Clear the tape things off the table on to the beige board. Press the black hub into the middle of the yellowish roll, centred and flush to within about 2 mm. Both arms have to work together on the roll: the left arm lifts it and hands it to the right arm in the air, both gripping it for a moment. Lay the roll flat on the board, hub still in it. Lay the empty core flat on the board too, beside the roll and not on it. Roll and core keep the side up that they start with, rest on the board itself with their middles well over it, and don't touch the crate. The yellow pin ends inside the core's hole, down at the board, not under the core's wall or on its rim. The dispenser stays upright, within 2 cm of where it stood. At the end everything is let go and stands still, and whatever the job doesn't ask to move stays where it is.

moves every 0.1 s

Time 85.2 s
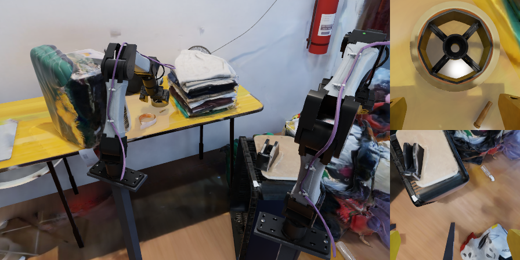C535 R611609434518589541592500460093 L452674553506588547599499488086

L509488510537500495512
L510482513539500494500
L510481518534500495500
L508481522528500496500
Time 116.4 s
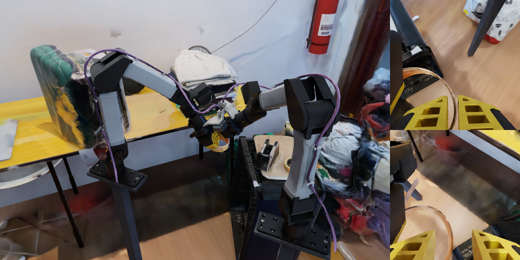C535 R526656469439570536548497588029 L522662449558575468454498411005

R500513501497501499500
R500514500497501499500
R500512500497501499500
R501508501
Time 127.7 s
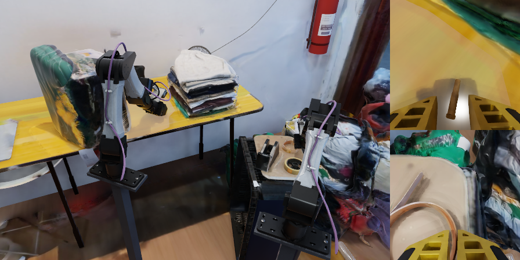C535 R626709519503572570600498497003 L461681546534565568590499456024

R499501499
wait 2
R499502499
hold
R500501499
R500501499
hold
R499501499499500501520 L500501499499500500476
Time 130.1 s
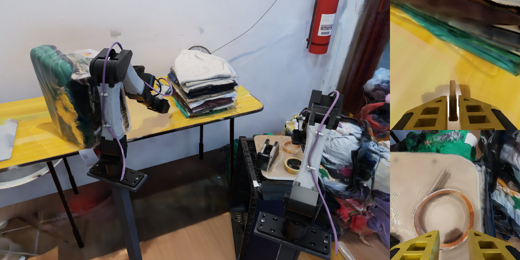C535 R619700512499575566600501501021 L469673536546566559581496441006

R464461485511485499500 L526487461505522498495
R464457487513484499500 L527483462507522497495
R464453489515484498509 L527483462507522497495
R464452490516483498509 L526485461506522497495
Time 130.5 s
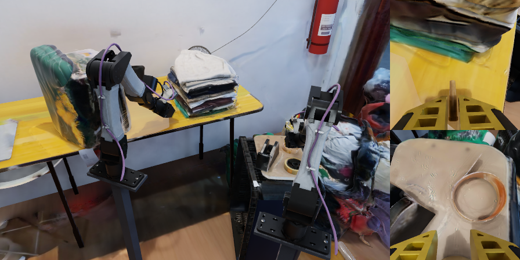C535 R609696503490573567599503512028 L478672525559564550567496426006

R463454489516483499505 L526486461506522496495
R462456487515483499500 L525487460505522496495
R461458485514483499500 L525487459505522496495
R460459485514483499500 L526487459505522496495
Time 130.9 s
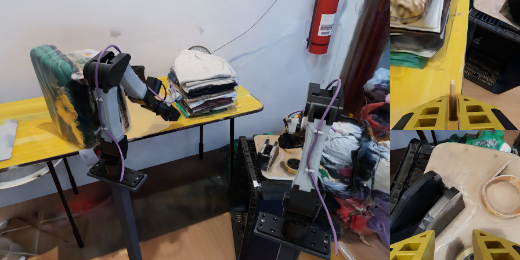C535 R598690496481569569597503524030 L486670514570561537550496413006

R460459485514483500500 L525487458505522496495
R460461484514484500500 L524488458504522496495
R460462482514484501500 L523489458504522495495
R460463481514484501500 L523489458504522495495
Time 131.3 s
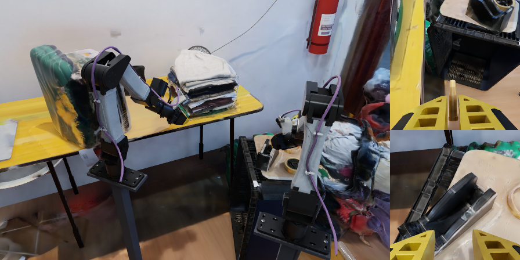C535 R587685489471565570593503536030 L495668503578559522530496405006

R460464481513484501500 L522490457503522495495
R459464481513484501500 L522489457503521495495
R459465480513483502500 L522488458503521495495
R458467478513483502500 L522488458503521495495
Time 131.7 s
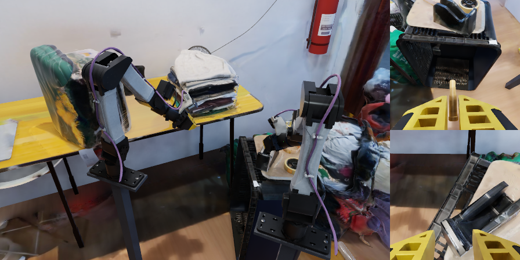C535 R576679482461561569588503547030 L504667490582557505509495401006

R459468477513484503500 L521488459502521494495
R459469477512484503500 L522486460502521494495
R458468477512484503500 L523485462502521494495
R459468477512484503500 L524485464502521493495
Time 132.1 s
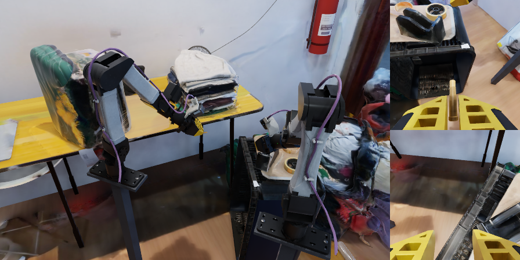C535 R566675476452558567583503556030 L510666479583555490491495401006

R459470475512484504500 L524486465502521493495
R459471474511484504500 L524490464501521494495
R459472473511485504500 L523491463500520495495
R459472473511485504500 L522490464500520495495
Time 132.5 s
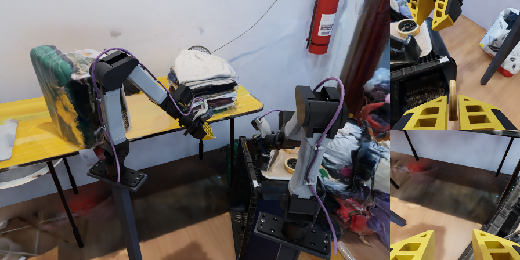C535 R554670469443553562575503566030 L519664467581551472470496405006

R460472473510485505500 L517490472500516495495
R464474475509486506500 L512492479500513496495
R473478480508489505500 L506493487500509497495
R477480482507491505500 L502494493500506497495
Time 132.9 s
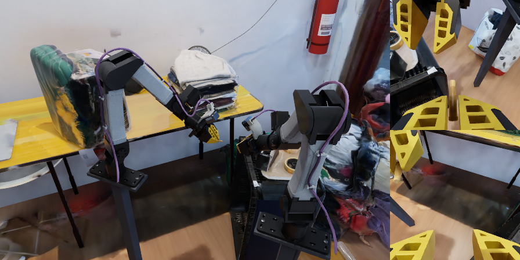C535 R543666461434549557565500576030 L524662460578550461457497410006

R479481484506492505500 L500495496500504497495
R480481484506493505500 L500496497499503498495
R482482485506493505500 L500496498499502498495
R485484486505494505500 L500496498500502498495
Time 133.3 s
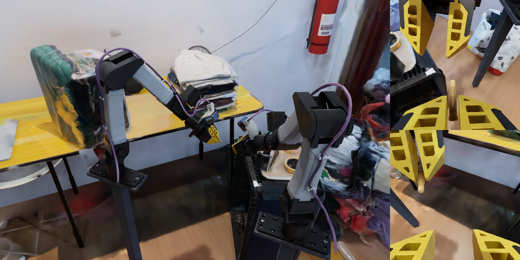C535 R539664459431547555562500578030 L524662459577549460456496410006

R489485489505495505500 L500495499
R489485490505495505500 L500496500
R489485489505495504500 L500496500
R488485488505494504500 L500497501
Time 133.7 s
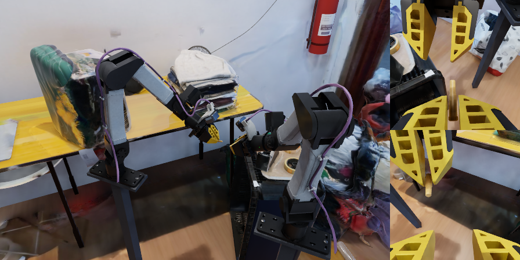C535 R536663457429546553560501580030 L524662459577548459454497411006

R488484488505494504500 L500498501
R490487489505495504500 L500498501
R492488490504496504500 L500498501
R494489491504497504500 L500498501
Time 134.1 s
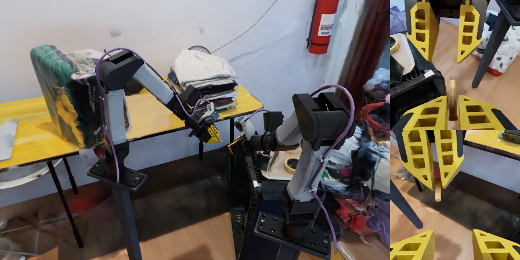C535 R535662456428545552559501581030 L524662459577548459454497411006

R496488492504497504500 L500498501
R496488493505497504500 L500498501
R496488493505497504500
R496489495504497503500
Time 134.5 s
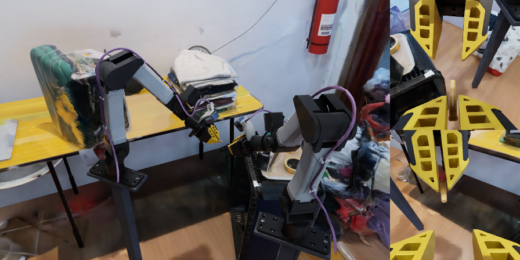C535 R534661455426543552557500582030 L524662459577548459454497411006

R497492497503498502500
R498496499
R499500499
hold
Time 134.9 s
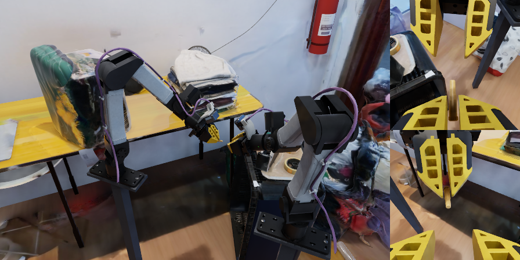C535 R533659454425540552556499583030 L524661459577548459454497411006

R500502499
R500502499
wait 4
R494500504500498500500
R489499506500497500500
R486498508500496500500
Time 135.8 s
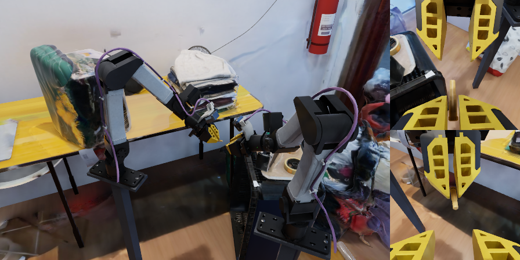C535 R531659453423540550554499584030 L524661459577548459454497411006

R489498511500497500500
R491497513
R492498512500498500500
R492499512
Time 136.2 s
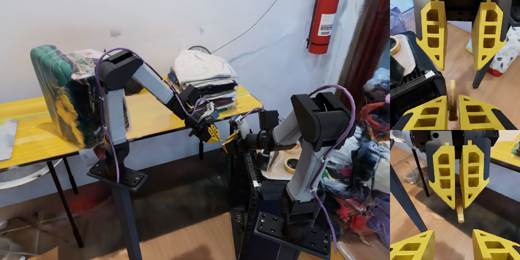C535 R528659455421540547551500586030 L524661459577548459454497411006

R492499513500498499500
R494499511
R494500511
R495502510500499499500
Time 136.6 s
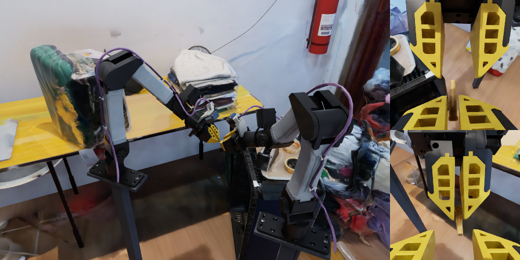C535 R526658456420540546549499587030 L524661459577548459454497411006

R496503509
R498502509
R499500509
R499500509
R499500509
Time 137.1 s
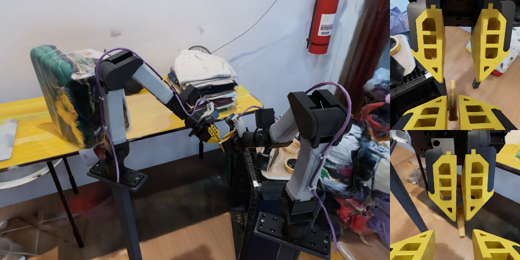C535 R525659456420540545549499587030 L524661459577548459454497411006

R499500509
R500500507
R500501504
R501501502
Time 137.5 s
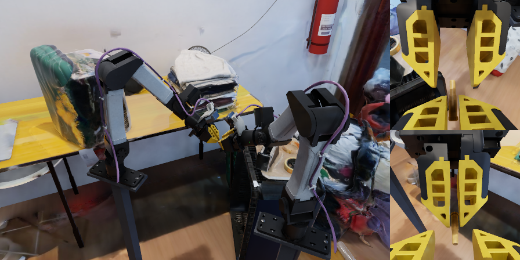C535 R525658458420540545549499587030 L524661459577548459454497411006

R501502501
hold
hold
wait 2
R501501500500500500470
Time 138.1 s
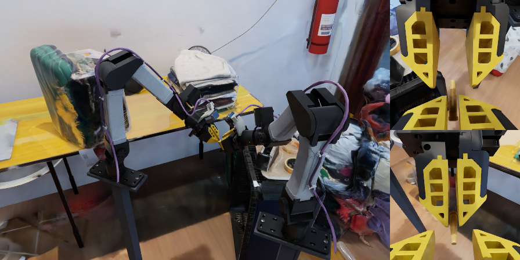C535 R525658458420540545549499587021 L524661459577548459454497411006

R500501500500500500470
R500500500500500500489
R500500500500500500495
R500500500500500500495
R500500500500500500495
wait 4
L500500500500500500525
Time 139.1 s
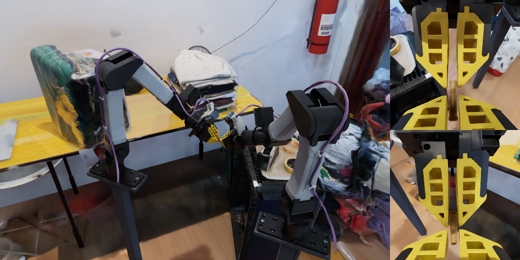C535 R525659458421540545549499587006 L524661459577548459454498411009

L500500500500500500525
L500500500500500500518
hold
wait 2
R512501501499501499495 L490498505
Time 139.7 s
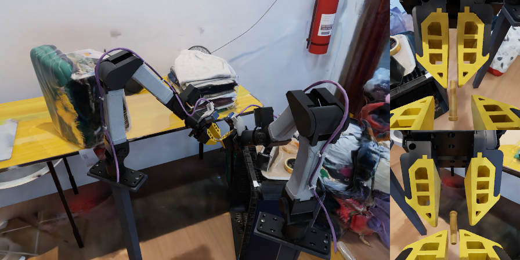C535 R525659458421540545549499587006 L524661459577548459454498411029

R524503502499503498495 L481496511
R532506509497505496495 L473494513
R535506514496506496495 L470493511
R532506517496505495495 L475495503498504499500
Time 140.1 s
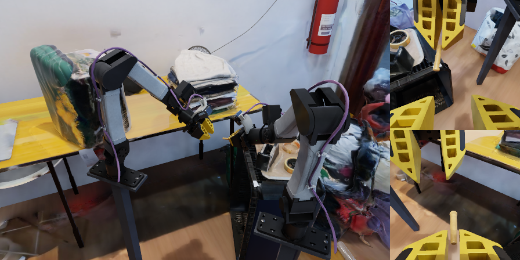C535 R535659464426544551556497583006 L517660466579549463458499409029

R532510517495506495495 L480496498497505499500
R532514516493506495495 L488496494497505499500
R534515517492507495495 L493496493497505499500
R535514519492508494495 L497495494498504498500
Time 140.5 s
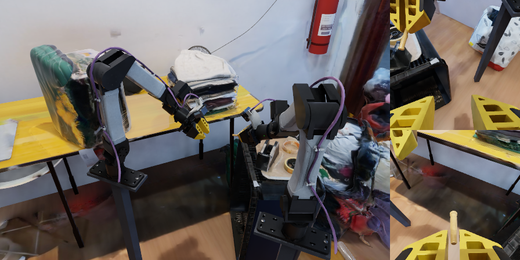C535 R545661472433549555562497578006 L514660466578550462457498410029

R536514519492509494495 L499494495498503498500
R535515518492509494495 L500494497498503498500
R536516517492509495495 L500494497498503497500
R536516517491509495495 L500495498499502498500
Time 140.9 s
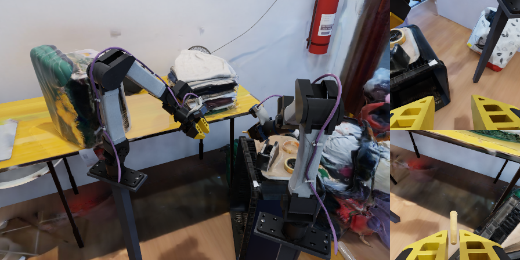C535 R556664480441555559569497572006 L514659465578549460455498411029

R536515518491509495495 L500497498
R536515518491509495495
R536516517491509495495
R536518516490509495495
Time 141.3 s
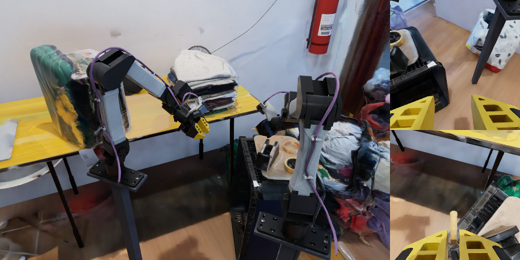C535 R566666489450561561576496565006 L514659465578548459454497411029

R536519515490510495495
R536519515489510496495
R536520514489510496495
R537521515489510496495
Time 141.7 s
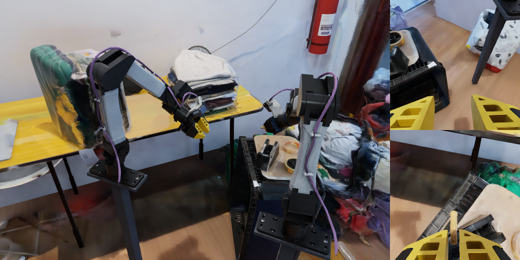C535 R576669496458567562581496559006 L514658465578548459454498411029

R537522513488510496495
R537524512488511497495
R536525511488511497495
R536527510487511497495
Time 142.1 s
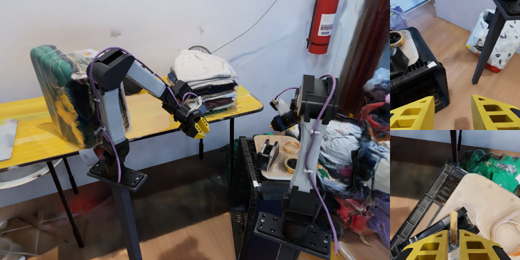C535 R588674505469573561586494551006 L514658465578548459454498411029

R536527510486511498495
R535529509486512498495
R535531506486513498495
R534534504485513499495
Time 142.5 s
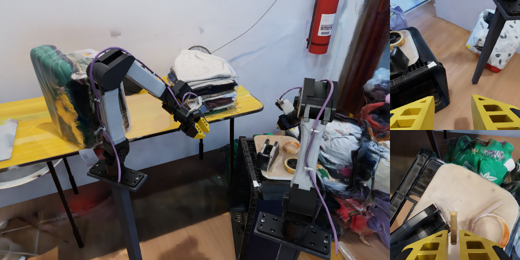C535 R599680513478579558590493543006 L514658465578548459454498411029

R534536503484513499495
R533536502484513500495
R530536498484513500495
R522531493486511501495
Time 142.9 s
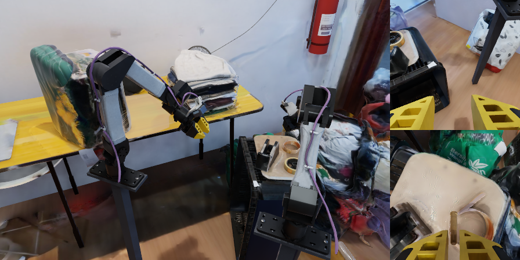C535 R608688519487584553593493535006 L514658465578548459454498411029

R518529491487510501495
R515526490488509502495
R515524492489508502495
R514523491490507502495
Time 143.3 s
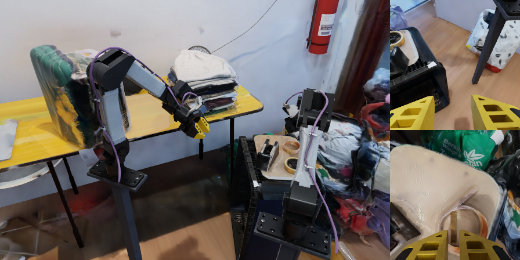C535 R612692521490587549595493531006 L514658465578548459454498411029

R512522489490507502495
R509520487491506502495
R508519488492506503495
R508518489492506503495
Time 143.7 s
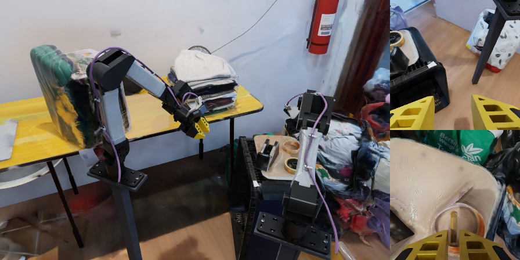C535 R614695521492588546595494529006 L514658465578548459454498411029

R509519491492506502495
R509519490492506502495
R507518487492505502495
R505516486493505503495
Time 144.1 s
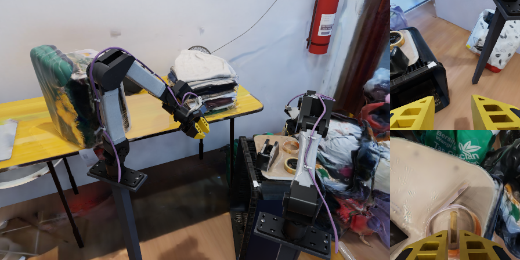C535 R615696522493589545596494528006 L514658465578548459454498411029

R504514486493505503495
R504513488494505503495
R504513488494504503495
R504513489495504503495
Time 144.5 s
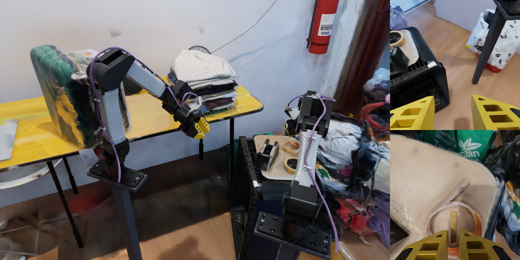C535 R616697521493590543596495526006 L514658465578548459454498411029

R503512490495503502495
R502508492496502502495
R499504496
hold
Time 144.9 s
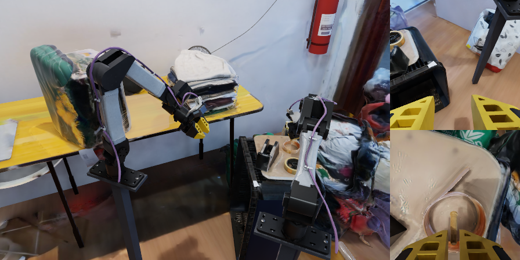C535 R617700518492592539597498524006 L514658465578548459454498411029

R499498501
R499497502
R499498502
R499498502
R499498502
R499498501
R499498501
R499498501
hold
R501504502
R502509503
R502514503
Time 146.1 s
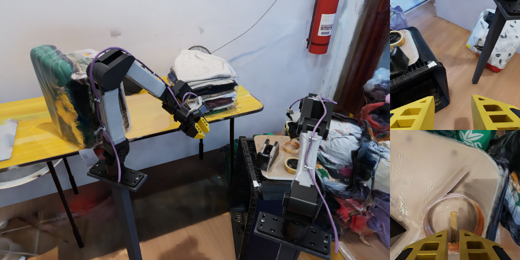C535 R617700519493591540597498524006 L514658465578548459454498411029

R500519501499500500495
R500518500
R501515502
R502511503
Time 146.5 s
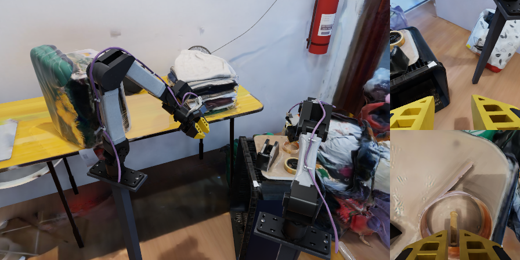C535 R617705518492592538597499524006 L514658465578548459454498411029

R502510504
R502509504501500499495
R502510504
R502511503
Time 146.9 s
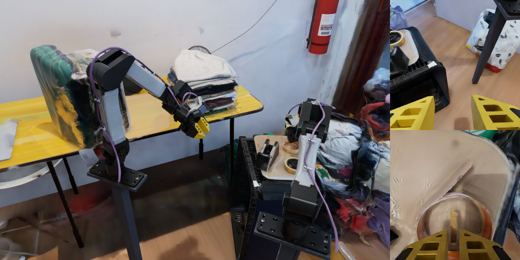C535 R617706518492592538597499524006 L514658465578548459454498411029

R502509501
R502507502
R501506502
R501506502
R502505502
R502505502
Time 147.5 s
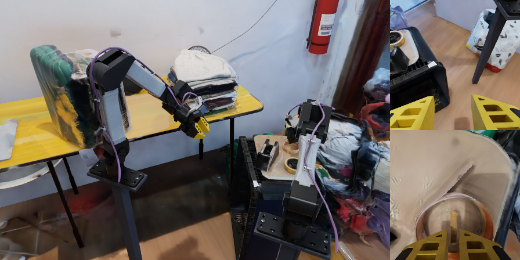C535 R617707518492592538597499524006 L514658465578548459454498411029

R501505502
R501504501
R501502501
hold
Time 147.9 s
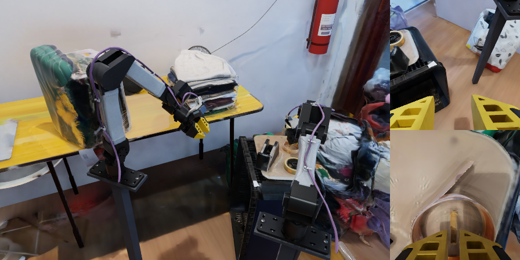C535 R617709519492592538597498524006 L514658465578548459454498411029

hold
hold
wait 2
R500500499499500501514
R500500499499500501510
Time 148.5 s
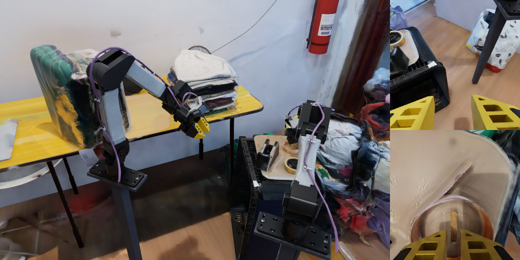C535 R617708519493592539597498524012 L514658465578548459454498411029

R500500499499500501507
R498500497
R498500497
R498500497
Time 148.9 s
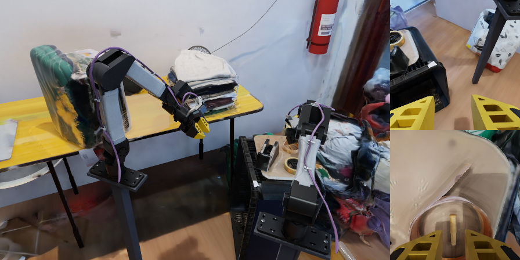C535 R617708519493592539597498524016 L514658465578548459454498411029

R499500498
R499501499
R499489499
R499477500
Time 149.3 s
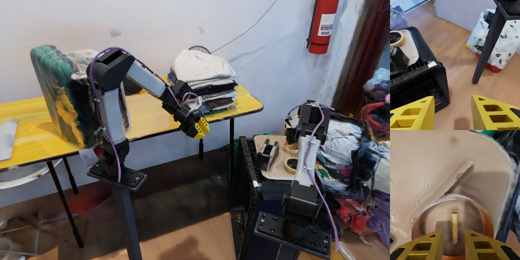C535 R617709518492593537597499524016 L514658465578548459454498411029

R500467499
R501457500
R503452496503500499500
R506446493505500499500
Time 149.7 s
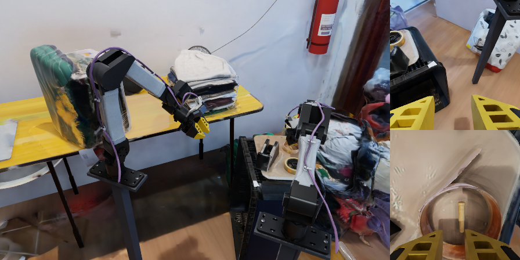C535 R616707515490594532597502524016 L514658465578548459454498411029

R508445494506500498500
R510449498508500497500
R509461502508499497500
R506471504507499498500
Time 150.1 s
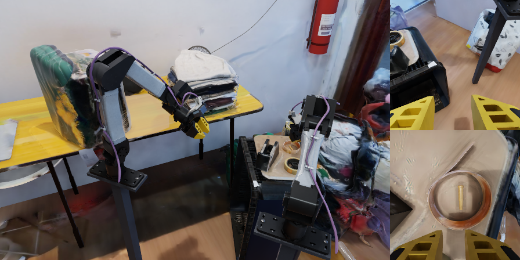C535 R617700511491594532597502522016 L514658465578548459454498411029

R505474507507498498500
R505474508507498498500
R505474509507498498500
R505474509507498498500
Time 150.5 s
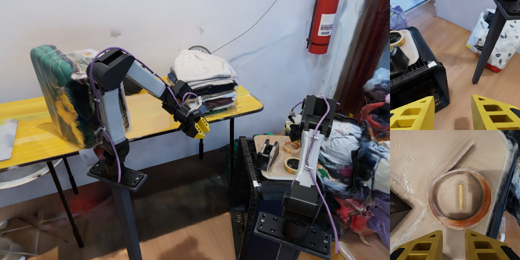C535 R617700511491594532597502523016 L514658465578548459454498411029

R504474508507499498500
R503477508506499498500
R502484506505499499500
R501495504
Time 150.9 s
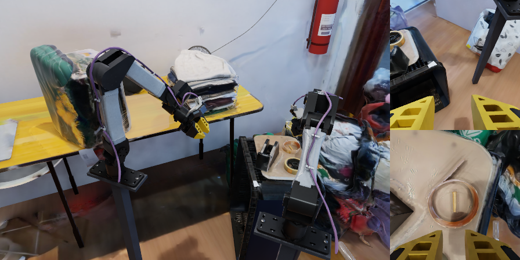C535 R619692514492592539597498524016 L514658465578548459454498411030

R499504500
R499507497
R499507497
R499507497
R499506498
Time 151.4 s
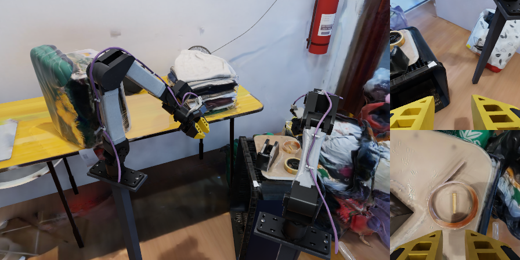C535 R619692514492592539597498524016 L514658465578548459454498411030

R500505498
R499505498
R499505498
R500505498
R500503500
R500502500
R500502500
R500502500
R500502500
R500502500
R500502500
R500502500
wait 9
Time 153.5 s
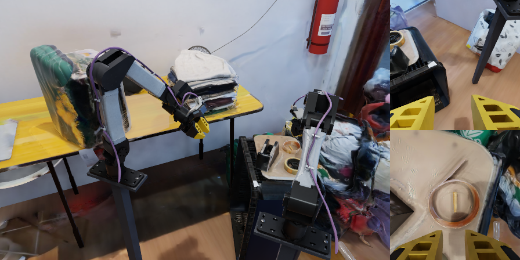C535 R618693513492592538597499524016 L514658465578548459454498411030

hold
hold
hold
hold
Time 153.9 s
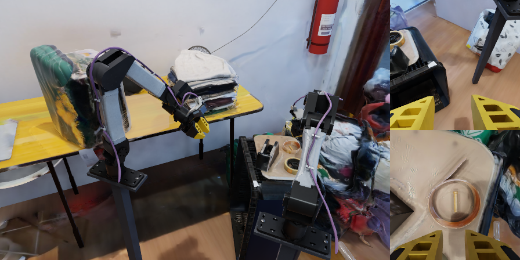C535 R618693513491592538597499524016 L514658465578548459454498411030

done
